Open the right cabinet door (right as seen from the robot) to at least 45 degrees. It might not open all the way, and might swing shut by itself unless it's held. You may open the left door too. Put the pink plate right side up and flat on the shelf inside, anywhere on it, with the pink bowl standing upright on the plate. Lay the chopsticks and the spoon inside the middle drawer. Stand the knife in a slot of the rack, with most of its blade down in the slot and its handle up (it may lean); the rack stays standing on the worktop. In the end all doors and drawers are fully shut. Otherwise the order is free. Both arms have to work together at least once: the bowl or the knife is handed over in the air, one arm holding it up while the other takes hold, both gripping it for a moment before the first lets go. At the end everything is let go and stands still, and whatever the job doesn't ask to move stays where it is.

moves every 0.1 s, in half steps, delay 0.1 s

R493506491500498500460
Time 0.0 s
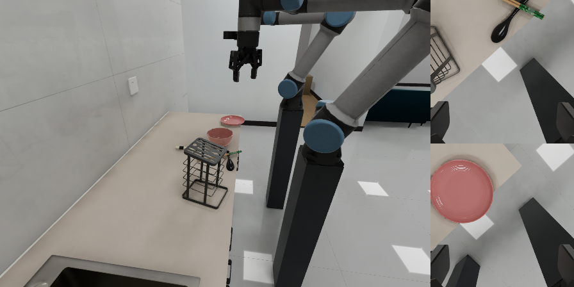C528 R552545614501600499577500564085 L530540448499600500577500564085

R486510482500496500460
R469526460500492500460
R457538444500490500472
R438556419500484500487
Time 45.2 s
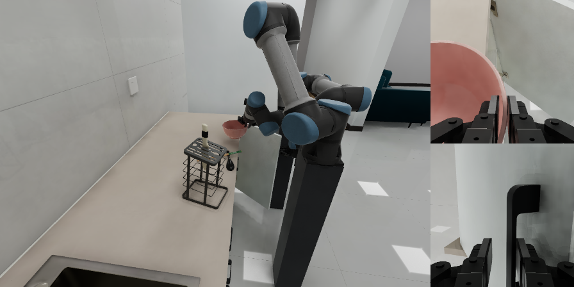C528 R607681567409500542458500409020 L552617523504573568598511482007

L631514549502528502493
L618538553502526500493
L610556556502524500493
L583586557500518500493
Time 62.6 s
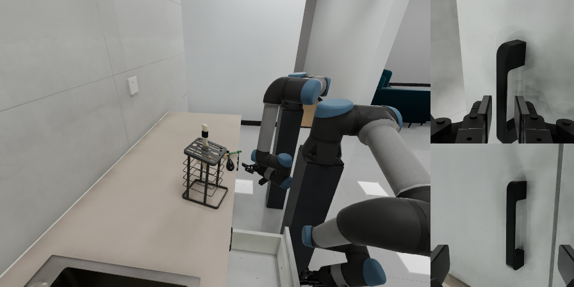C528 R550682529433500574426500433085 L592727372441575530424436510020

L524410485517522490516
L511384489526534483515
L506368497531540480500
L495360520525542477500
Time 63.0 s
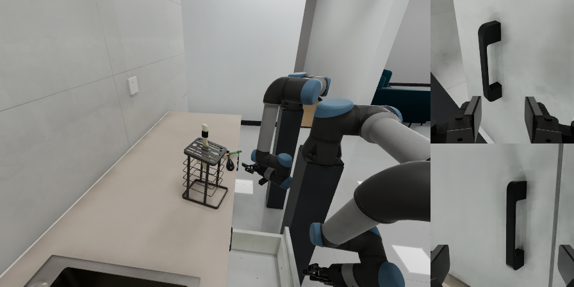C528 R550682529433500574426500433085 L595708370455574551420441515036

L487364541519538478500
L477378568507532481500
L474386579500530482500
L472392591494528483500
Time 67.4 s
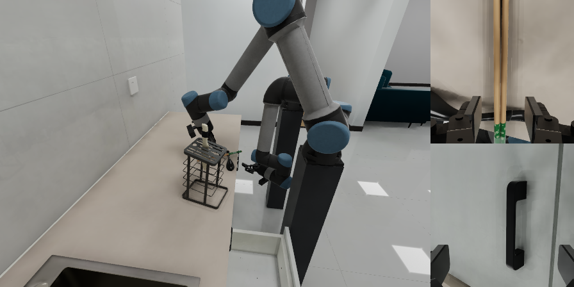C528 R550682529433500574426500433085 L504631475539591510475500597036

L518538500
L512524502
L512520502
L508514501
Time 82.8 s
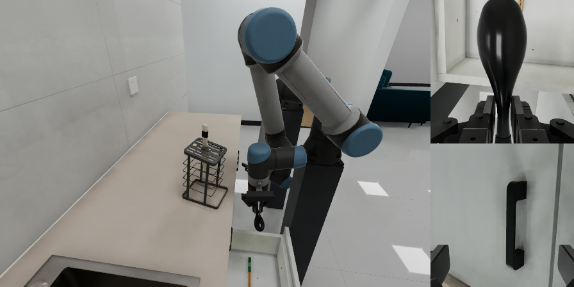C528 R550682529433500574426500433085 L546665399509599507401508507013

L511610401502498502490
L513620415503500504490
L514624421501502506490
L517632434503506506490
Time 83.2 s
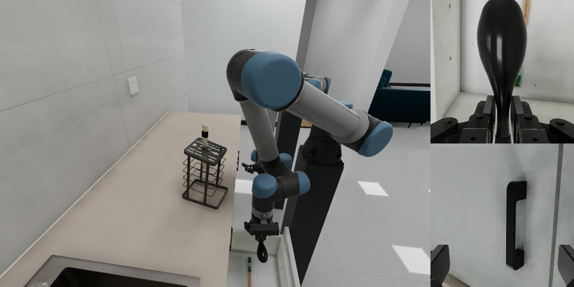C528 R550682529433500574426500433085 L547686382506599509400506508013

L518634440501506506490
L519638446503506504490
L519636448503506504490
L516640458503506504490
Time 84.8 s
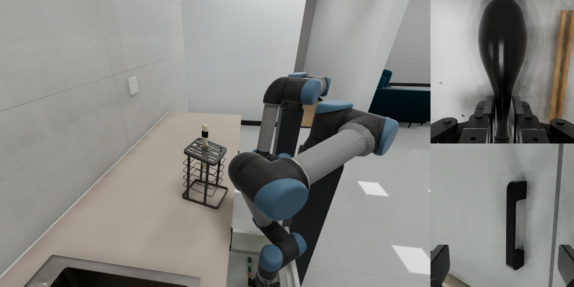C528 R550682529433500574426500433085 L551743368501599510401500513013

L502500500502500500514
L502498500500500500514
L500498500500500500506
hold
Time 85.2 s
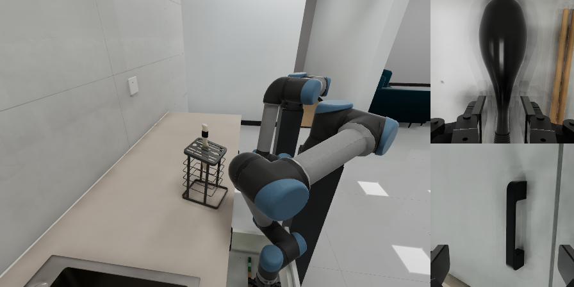C528 R550682529433500574426500433085 L552743368502599510401500513027

hold
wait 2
L498486498
L500474498
L500442498
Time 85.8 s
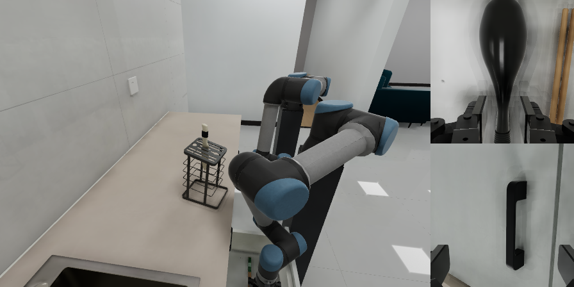C528 R550682529433500574426500433085 L552741368502599511401500514027

L500418500
L500384498500500502493
L502366498501500504493
L508352497503500510494
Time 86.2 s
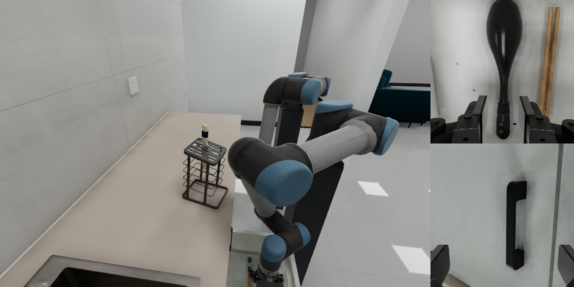C528 R550682529433500574426500433085 L552723368501599511401499514020

L514352498504500513500
L534370498505502521500
L550388502507502525500
L586424509511502540500
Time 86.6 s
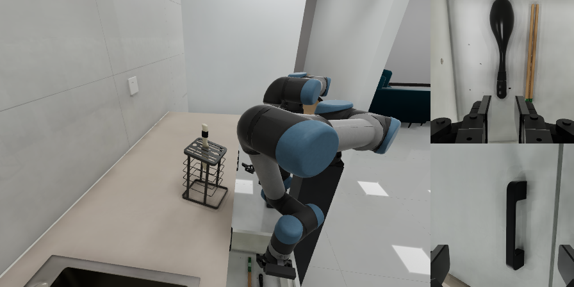C528 R550682529433500574426500433085 L558700368490598514402488514020

L609446514514502548500
L635474517515502556500
L641486520515502556500
L629506519514502550500
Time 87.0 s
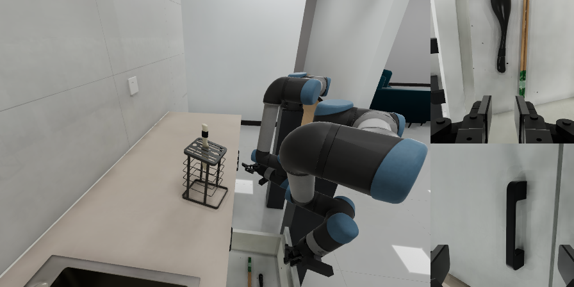C528 R550682529433500574426500433085 L579692370460589523411456513020

L613518517513502544500
L575548512508502529500
L547570510505502521500
L515592508503502508500
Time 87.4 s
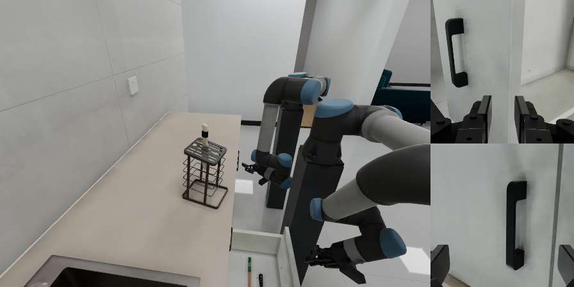C528 R550682529433500574426500433085 L594699372442576529423437511020

L503598506
L489576507
L481552508
L475522507
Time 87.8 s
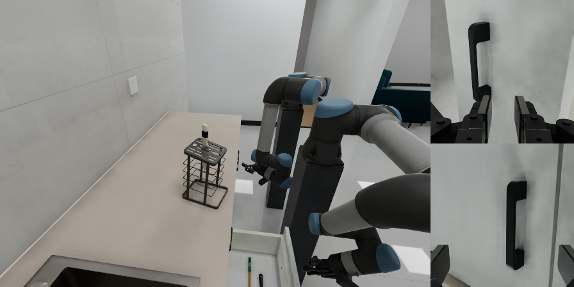C528 R550682529433500574426500433085 L594713373441575529424436511020

L473512507
L477502507
L481502506
L487502506
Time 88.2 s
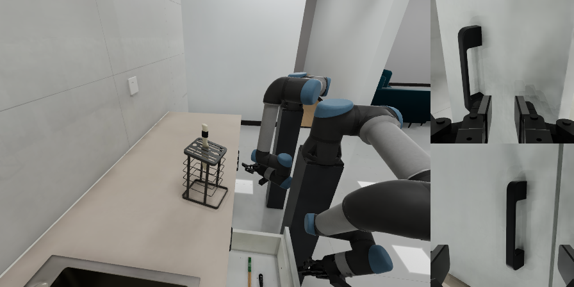C528 R550682529433500574426500433085 L589714373441575529424436511020

L487502506
L485502506
L481502508
L471502508
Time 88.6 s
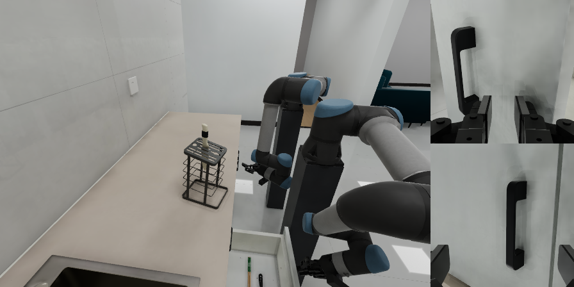C528 R550682529433500574426500433085 L587714374441575529424436511020

L463502509
L444502513
L432502513
L419502516
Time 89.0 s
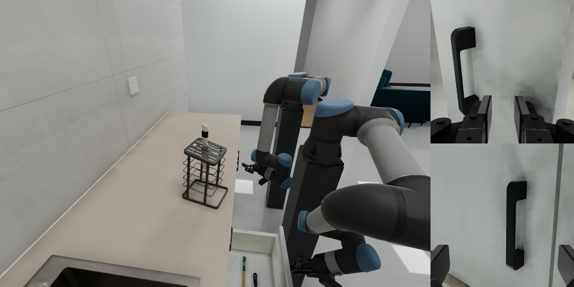C528 R550682529433500574426500433085 L578714375441575529424436511020

L417502516
L417502516
L419502516
L419502516
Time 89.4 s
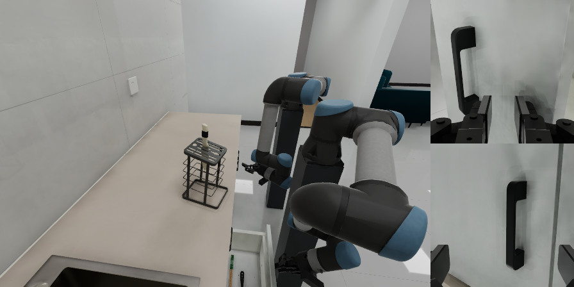C528 R550682529433500574426500433085 L563714377441575529424436511020

L419502516
L419504516
L420504514
L419504516
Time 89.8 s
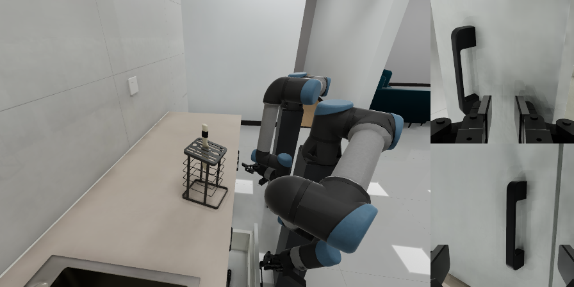C528 R550682529433500574426500433085 L548714379441575529424436511020

L420502514
L420502514
L418502514
L418500512
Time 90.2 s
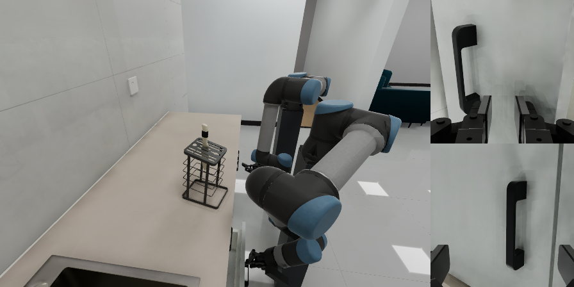C528 R550682529433500574426500433085 L534714381441575530424436511020

L418500512
L432500507
L447500507
L467498504
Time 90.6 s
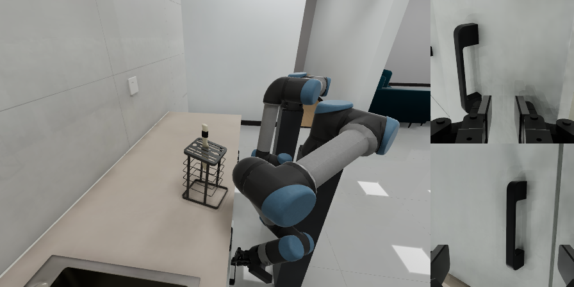C528 R550682529433500574426500433085 L521714383441575529424436511020

L477498503
L486500500
L488500500
L492500501
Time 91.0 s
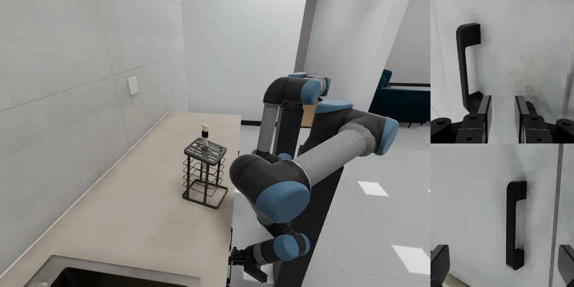C528 R550682529433500574426500433085 L519714383441575529424436511020

L494498501
L496498499
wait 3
L504500497
L513500494
L530500486500500500540
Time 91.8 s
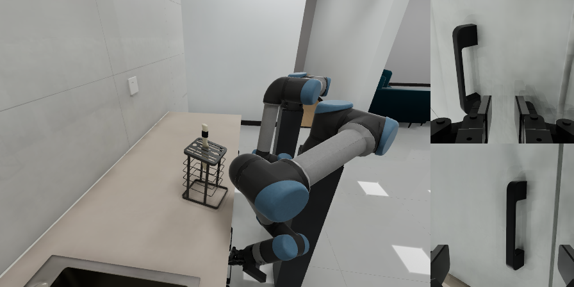C528 R550682529433500574426500433085 L519714383441575529424436511020

L545500482500500500540
L557500483500500500540
L558500487500500500540
L547502494502498500540
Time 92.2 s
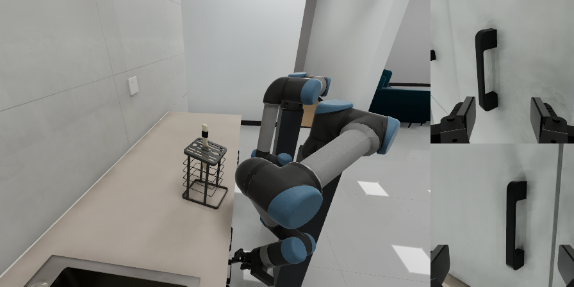C528 R550682529433500574426500433085 L527714380441575529424436511057

L537502497502498500528
L520502501502500500517
L514502502500500498505
L506502503
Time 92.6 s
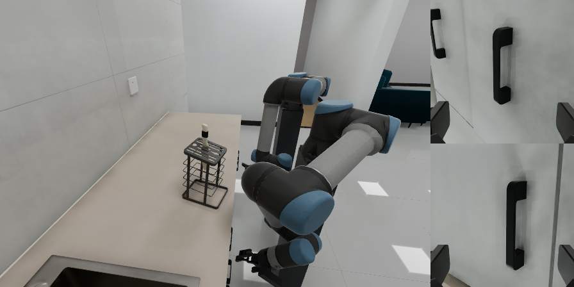C528 R550682529433500574426500433085 L531714379441575529424436511085

L504502502
hold
hold
hold
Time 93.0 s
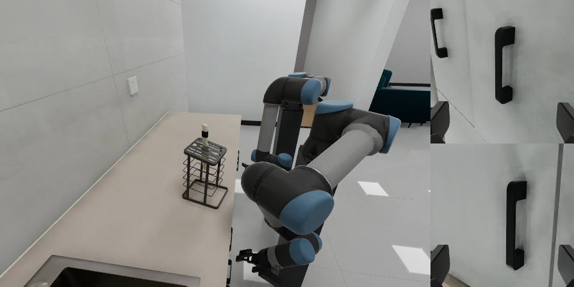C528 R550682529433500574426500433085 L532714379441575529424436510085

hold
hold
hold
hold
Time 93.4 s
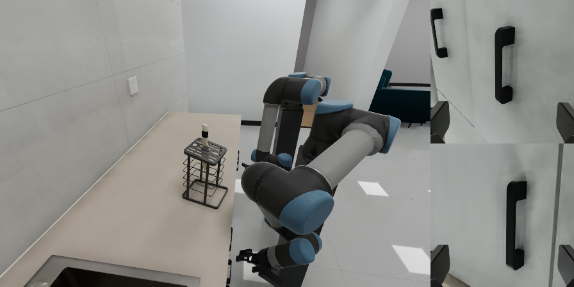C528 R550682529433500574426500433085 L532714379441575529424436510085

hold
hold
hold
hold
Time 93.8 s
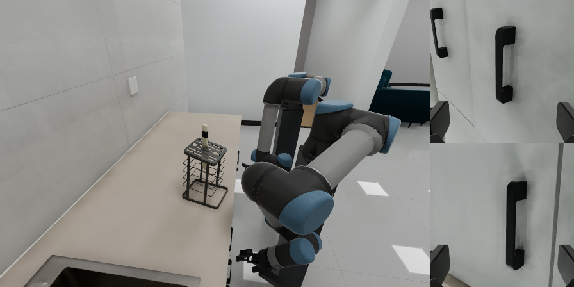C528 R550682529433500574426500433085 L532714380441575529424436510085

hold
hold
hold
hold
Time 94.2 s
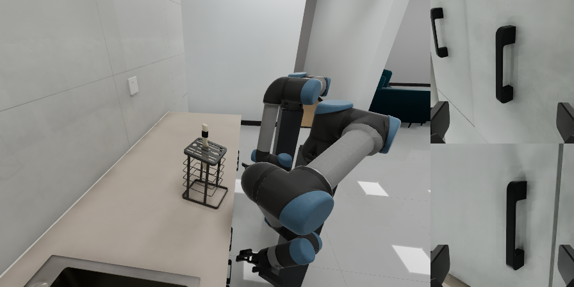C528 R550682529433500574426500433085 L532714380441575529424436510085

done
